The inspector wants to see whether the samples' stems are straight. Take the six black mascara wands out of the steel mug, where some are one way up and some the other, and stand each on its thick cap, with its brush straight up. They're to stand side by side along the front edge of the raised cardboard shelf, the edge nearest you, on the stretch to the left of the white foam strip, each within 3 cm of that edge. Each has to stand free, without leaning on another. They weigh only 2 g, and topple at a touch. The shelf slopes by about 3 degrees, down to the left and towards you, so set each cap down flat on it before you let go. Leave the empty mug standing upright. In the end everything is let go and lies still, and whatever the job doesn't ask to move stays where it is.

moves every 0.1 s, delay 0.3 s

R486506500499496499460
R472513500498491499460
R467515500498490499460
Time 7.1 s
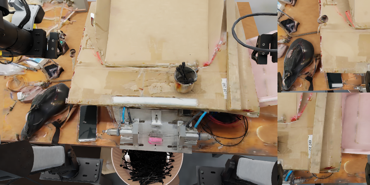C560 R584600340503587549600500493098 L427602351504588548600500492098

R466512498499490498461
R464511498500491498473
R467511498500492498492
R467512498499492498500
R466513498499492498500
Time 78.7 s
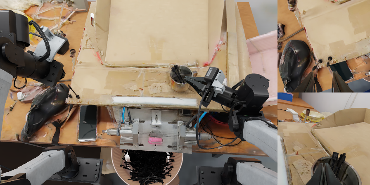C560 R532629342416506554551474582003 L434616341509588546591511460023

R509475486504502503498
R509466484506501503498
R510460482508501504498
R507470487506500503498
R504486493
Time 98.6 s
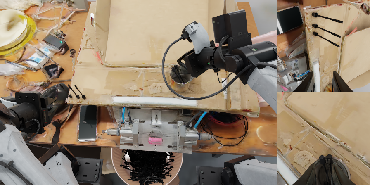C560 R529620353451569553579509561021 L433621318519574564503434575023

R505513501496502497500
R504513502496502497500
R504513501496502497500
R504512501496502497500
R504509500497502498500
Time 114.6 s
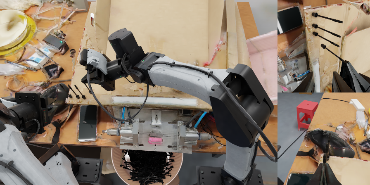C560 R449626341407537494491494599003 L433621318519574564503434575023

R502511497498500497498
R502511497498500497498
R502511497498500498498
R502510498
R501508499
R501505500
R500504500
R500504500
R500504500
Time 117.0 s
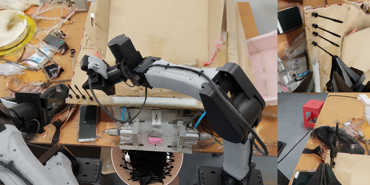C560 R448632339408537487486501599003 L433621318519574564503434575023

R503499504
R503499504
R503499504
R503499504
R503499504
R503499504
R503499504
R502500504
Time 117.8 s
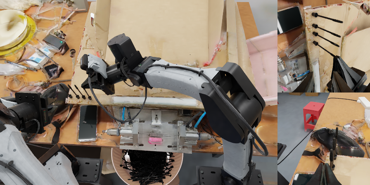C560 R448631339407535487486501599003 L433621318519574564503434575023

R501500502
hold
hold
R500501500501500499498
R499503500
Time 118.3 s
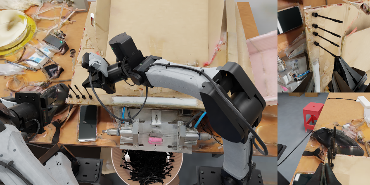C560 R449631340407535487487502599003 L433621318519574564503434575023

R499503500
R499504500
R499503500
R499503500
R499502500
R499502500
hold
hold
R500502500
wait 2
R500502500
R500502500501500499524
R500502500501500499524
R500502500501500499515
hold
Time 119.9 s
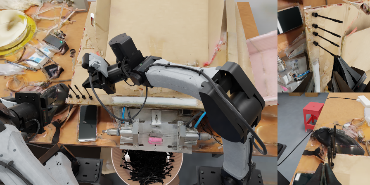C560 R449632340407535487487503599006 L433621318519574564503434575023

hold
hold
hold
hold
hold
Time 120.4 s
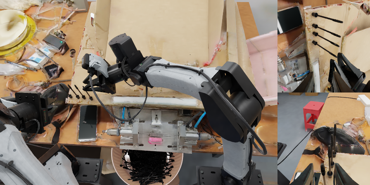C560 R449632340408536487487503599025 L433621318519574564503434575023

hold
R499496500
R499493500501500501500
R498487500503500502500
R498481501504500503500
R501471501505501505500
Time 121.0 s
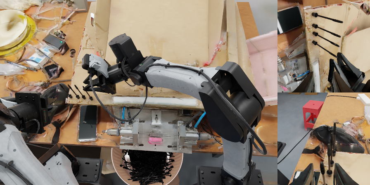C560 R449633340408537487487503599025 L433621318519574564503434575023

R504461502506501506500
R518462504504503505500
R531462506502505503500
R541467508501507502500
R545476509499507500495
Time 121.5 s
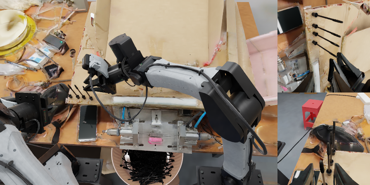C560 R449633340408537488488502599025 L433621318519574564503434575023

R545484506498506499495
R546485505498506499500
R534483501500504501500
R534481501500503501500
R537483500499503500500
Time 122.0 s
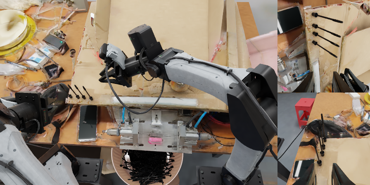C560 R465628345409541496499507600021 L433621318519574564503434575023

R544484503498505500500
R533483502501503501500
R532483500501503501500
R536485500499503500500
R543484503499504500500
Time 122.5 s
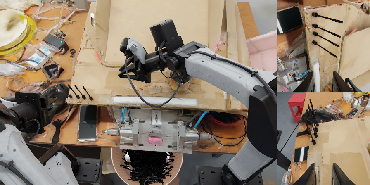C560 R480627349411546502509512599021 L433621318519574564503434575023

R532483502502503502500
R530481502503502502500
R533482500501503501500
R540481504501504500500
R529477504504503502500
